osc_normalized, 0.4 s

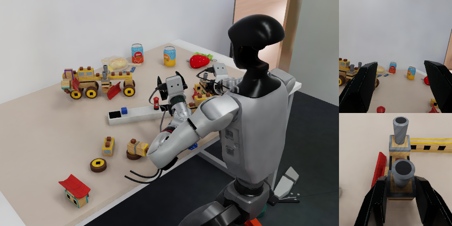R 329 -180 76, 83 -27 -50, -37 -92 -11, 31. L 305 61 217, 85 -34 40, -43 -89 17, 58. Camera -525 738 754, 65 -54 -54, -64 -77 -1

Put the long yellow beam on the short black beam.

[0.021, -0.016, 0.061, -0.010, -0.051, -0.023, -0.11, 0.000, 0.000, 0.000, 0.000, 0.000, 0.000, -0.42]
